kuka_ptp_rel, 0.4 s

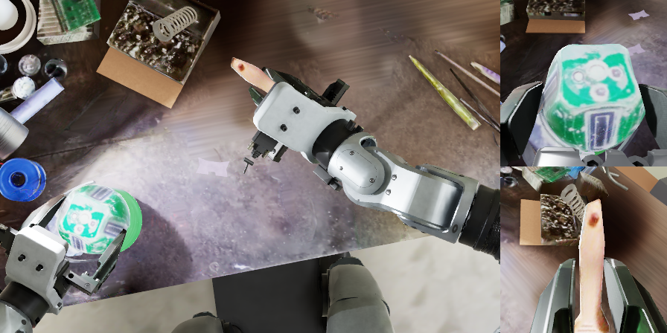R joints -49 -56 58 -20 50 19 -16, 324 -44 129, 72 53 -45, 67 -69 26, 19. L joints 15 19 23 -31 -3 26 -58, 207 172 87, 67 -55 -50, -62 -78 3, 75. Camera 165 -24 859, 10 1 -100, -14 -99 -3

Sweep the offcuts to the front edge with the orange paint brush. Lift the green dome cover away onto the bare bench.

R: PTP_REL {A1 0.47, A2 0.37, A3 -0.35, A4 -0.16, A5 1.12, A6 0.63, A7 -2.83}
R: GRIP(0.0)
L: PTP_REL {A1 0.06, A2 0.01, A3 0.02, A4 -0.02, A5 0.00, A6 -0.03, A7 0.19}
L: GRIP(81.8)
